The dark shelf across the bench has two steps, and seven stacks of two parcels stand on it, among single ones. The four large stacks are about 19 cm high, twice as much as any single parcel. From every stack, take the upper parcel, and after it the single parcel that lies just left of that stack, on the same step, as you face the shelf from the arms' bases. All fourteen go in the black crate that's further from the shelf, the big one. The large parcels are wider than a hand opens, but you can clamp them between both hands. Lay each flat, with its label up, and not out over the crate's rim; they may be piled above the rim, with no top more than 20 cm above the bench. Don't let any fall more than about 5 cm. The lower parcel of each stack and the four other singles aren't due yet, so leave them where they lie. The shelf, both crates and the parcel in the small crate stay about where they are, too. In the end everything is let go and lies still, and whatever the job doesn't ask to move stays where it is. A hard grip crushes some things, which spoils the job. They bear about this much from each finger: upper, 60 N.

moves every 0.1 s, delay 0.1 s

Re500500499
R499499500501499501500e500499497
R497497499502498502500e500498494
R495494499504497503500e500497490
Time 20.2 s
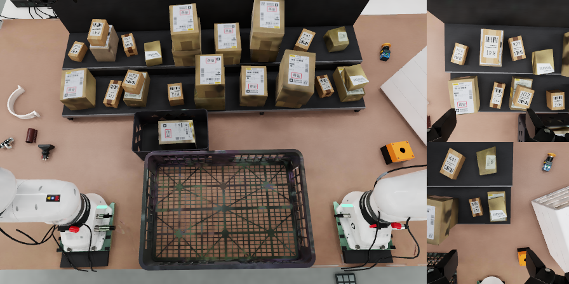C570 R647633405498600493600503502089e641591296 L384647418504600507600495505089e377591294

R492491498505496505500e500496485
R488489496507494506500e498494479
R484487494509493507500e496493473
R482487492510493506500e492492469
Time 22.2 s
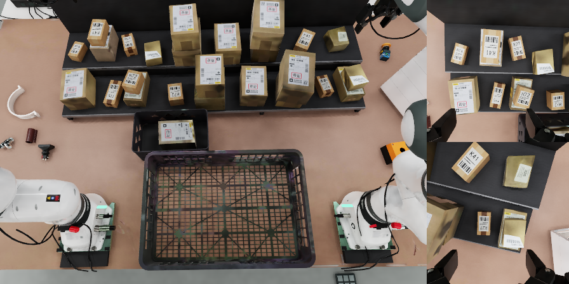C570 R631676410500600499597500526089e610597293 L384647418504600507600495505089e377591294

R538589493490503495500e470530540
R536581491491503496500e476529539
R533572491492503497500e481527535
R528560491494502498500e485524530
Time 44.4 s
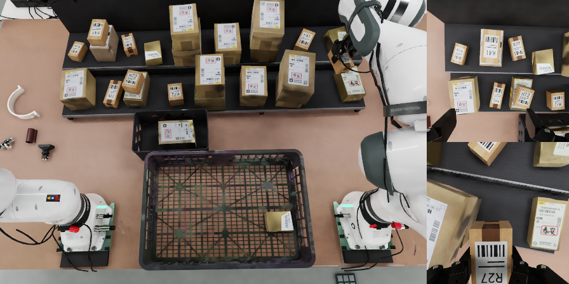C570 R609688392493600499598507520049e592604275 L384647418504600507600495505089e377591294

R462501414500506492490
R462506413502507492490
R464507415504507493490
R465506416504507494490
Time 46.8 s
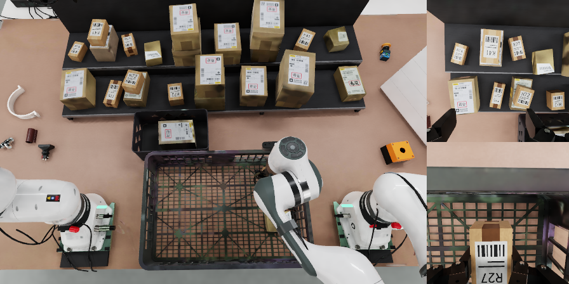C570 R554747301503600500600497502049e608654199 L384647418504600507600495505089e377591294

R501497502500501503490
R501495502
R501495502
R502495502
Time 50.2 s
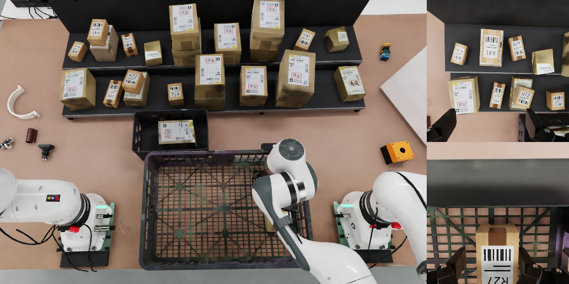C570 R553754302500600499600500501071e605655200 L384647418504600507600495505089e377591294

R501499499
R504490497
R507481494
R508460493501500499460
R511442492500500499460
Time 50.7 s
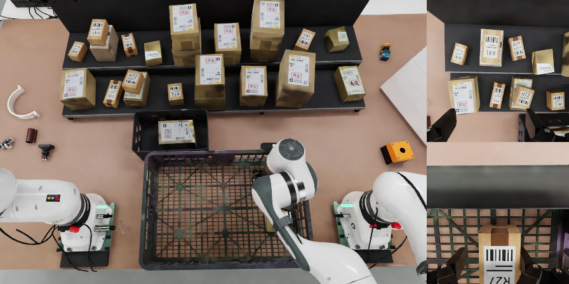C570 R552751303499600501600501502070e606654199 L384647418504600507600495505089e377591294

R509425496500501499460e525472496
R506416502500501499460e519470500
R500419518502499499463
R494425532503497499472
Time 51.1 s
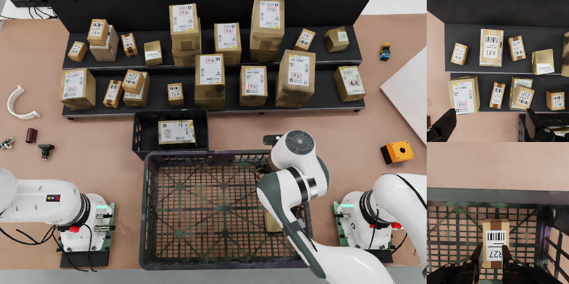C570 R551728305498600504600502505012e609650199 L384647418504600507600495505089e377591294

R485440549505494498488
R479451563506492497500
R474464574506491497500
R471470581507490498500
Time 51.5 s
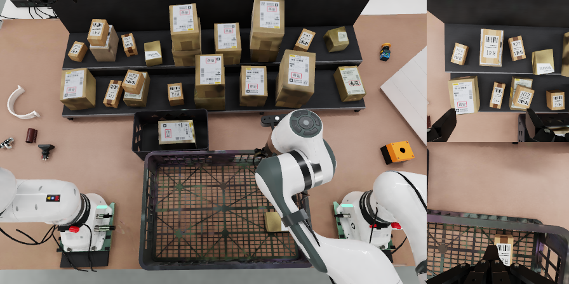C570 R544712320496599513599502513000e601647205 L384647418504600507600495505089e377591294

R468473583508489499500
R465475580508488500500
R464475577508488501500
R463475576508488502500
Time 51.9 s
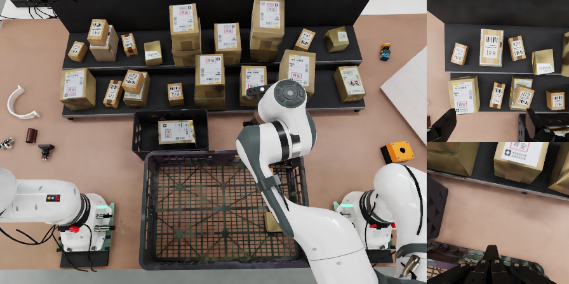C570 R535705344495597524597499525000e585645218 L384647418504600507600495505089e377591294

R463474577508488504500
R462473578508487505500e473470560
R461472579507487507500e476470562
R460471579507487508500
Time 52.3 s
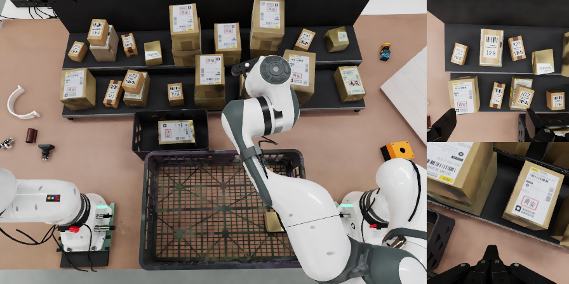C570 R525699367491594534592495538000e574642233 L384647418504600507600495505089e377591294

R460469579507487509500
R460467580508487509500
R460465580508487510500
R460464580508487510500
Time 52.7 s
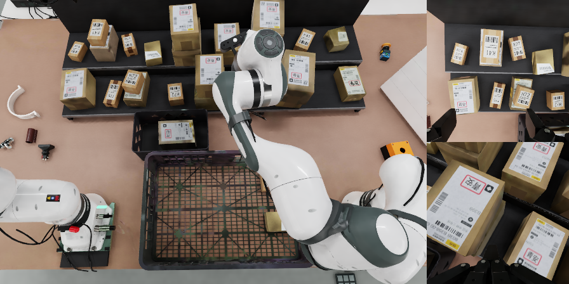C570 R515694389481590540586496550000e568639251 L384647418504600507600495505089e377591294

R460462581508487511500
R460460582509487511500
R460457582509487512500
R460455582509487512500e509488582
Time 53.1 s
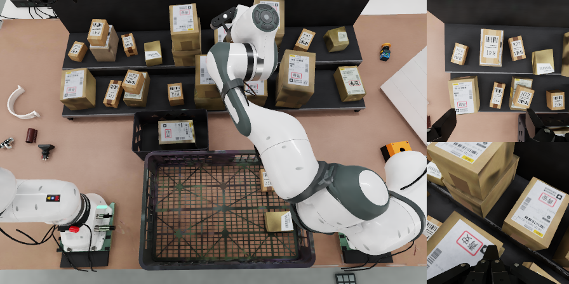C570 R504690412470585543579497561000e565639271 L384647418504600507600495505089e377591294

R462453580509487512500e514491583
R463451578509488512500
R468452567508490512500
R473454558508491511500
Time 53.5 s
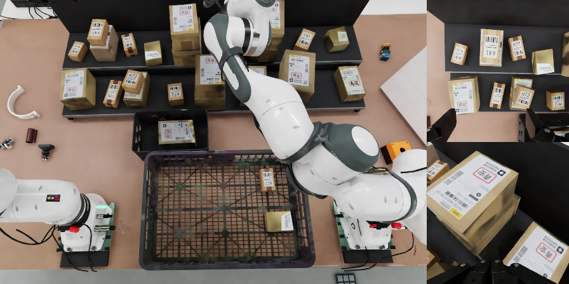C570 R495686433458580544571499570000e566640292 L384647418504600507600495505089e377591294

R481464540507494509500
R486473526506496507500
R491476516506499505500
R493475510506500504500
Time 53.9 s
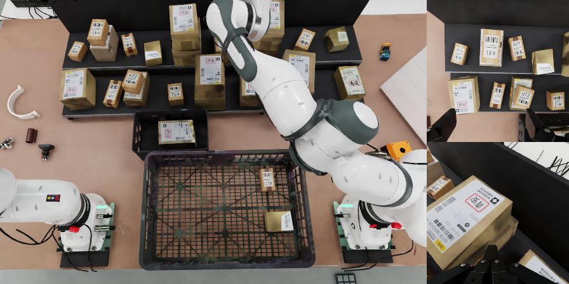C570 R491686441451577542567502575000e569642303 L384647418504600507600495505089e377591294

R495472509505501503500
R497469509505501503500
R499467509505501504500
R500467510505502504500
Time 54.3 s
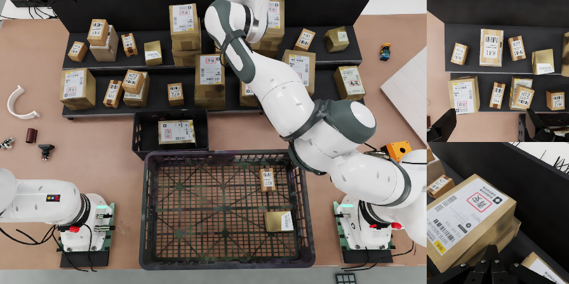C570 R490686441451576543566500575000e569643304 L384647418504600507600495505089e377591294

R501471508503501503500
R501478504
R500487502
R500495500
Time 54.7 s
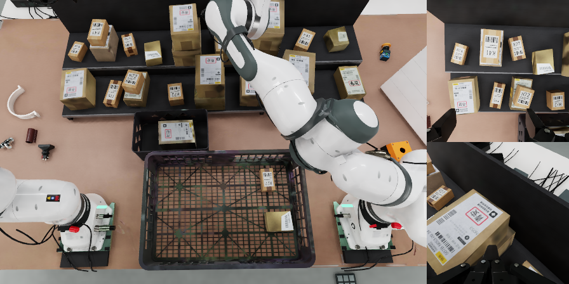C570 R490678444450573546567499574000e570642304 L384647418504600507600495505089e377591294

R500502498
R500505497
R500505497
R500505498
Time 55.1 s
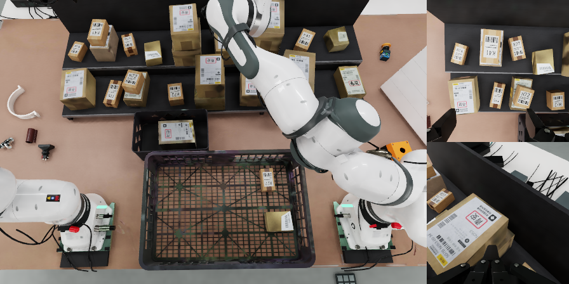C570 R490678444449573546567500574000e570641305 L384647418504600507600495505089e377591294

R500503499
R501502499
hold
hold
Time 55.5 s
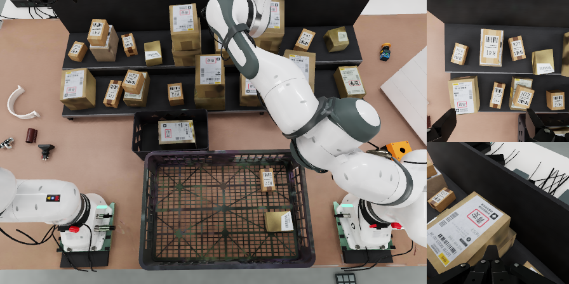C570 R490679443449573545567500574000e570641305 L384647418504600507600495505089e377591295

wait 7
L502503502500502501500e500501502
L509510506499507502500e502503508
L520522512498514504500e503506517
L532536520497523506500e505510529
L543549528497531507500e505515540
L552559534496538506500e503521549
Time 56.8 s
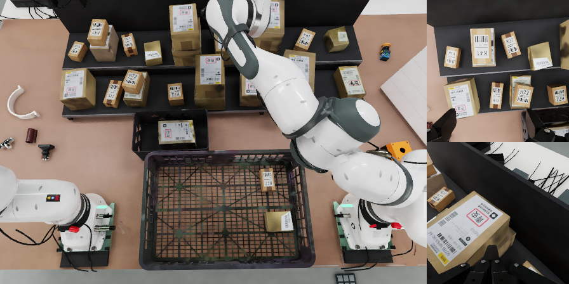C570 R490679443450574545567500574000e570641305 L393654420501600504599499487089e378593300

L560563537496543503500e500526556
L566563537497547500500e496531559
L572558535498550496500e492535559
L575550532500550491500e488537556
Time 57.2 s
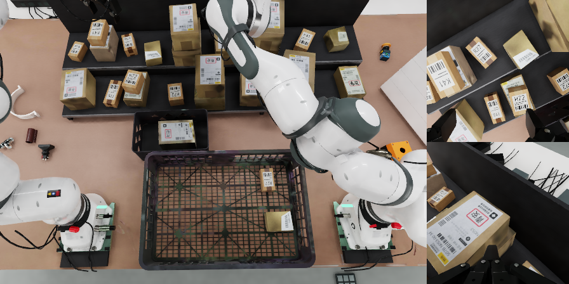C570 R490679443450574545567500574000e570641305 L414674427499600499583501444089e379600313

L576537529502549487500e484539552
L573523528505546484500e480539547
L567509527507543482500e477539542
L559496526509538481500e476537536
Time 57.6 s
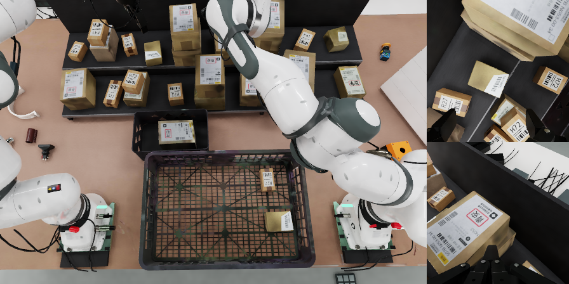C570 R490679443450574545567500574000e570641305 L438685433511599499546494411089e375609326

L549486525509532481500e476534531
L538481524509526482500e478531525
L527480521508520484500e481525520
L517485517507513488500e486519514
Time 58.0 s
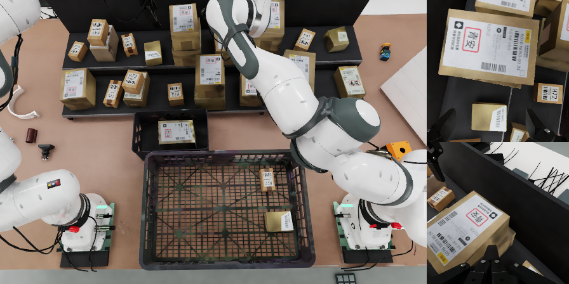C570 R490679443450574545567500574000e570641305 L451681438528596502517497402089e370617333

L509491512504508492500e490513509
L505495507503504496500
L503497505502503498500
L502497504502502499500
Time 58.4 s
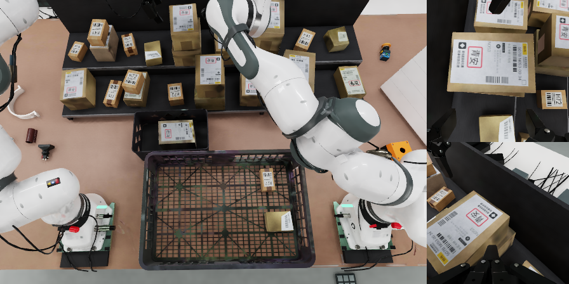C570 R490679443450574545567500574000e570641305 L453679440533594502512498401089e368620335

L502498504
L501498504
L501499504
L501500503
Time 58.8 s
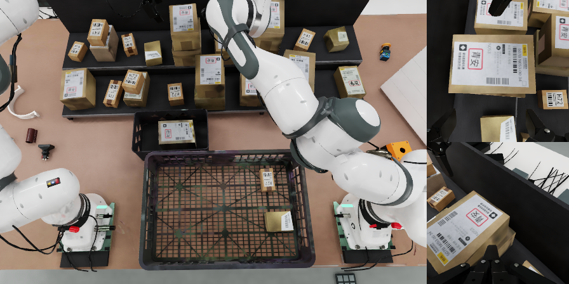C570 R490679443450574545567500574000e570641305 L453678441533594503511500401089e368620335

hold
hold
hold
hold
